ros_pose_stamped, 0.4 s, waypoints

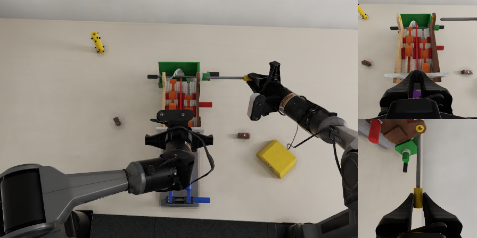R 417 -172 138, 73 53 -43, 50 2 87, 15. L 249 27 150, 65 2 -76, 4 -100 1, 10. Camera -3 12 840, 38 3 -93, 5 -100 -1
right_pose: {position: {x: 0.4175, y: -0.1725, z: 0.1382}, orientation: {x: 0.485, y: 0.693, z: 0.505, w: 0.175}}
right_gripper: {position: 0.0155}
left_pose: {position: {x: 0.2492, y: 0.0275, z: 0.1504}, orientation: {x: -0.938, y: -0.021, z: -0.345, w: 0.004}}
left_gripper: {position: 0.0097}

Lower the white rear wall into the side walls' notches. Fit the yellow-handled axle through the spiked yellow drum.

right_pose: {position: {x: 0.4176, y: -0.1724, z: 0.1386}, orientation: {x: 0.487, y: 0.692, z: 0.503, w: 0.174}}
right_gripper: {position: 0.0000}
left_pose: {position: {x: 0.2493, y: 0.0271, z: 0.1432}, orientation: {x: -0.938, y: -0.019, z: -0.346, w: 0.005}}
left_gripper: {position: 0.0000}
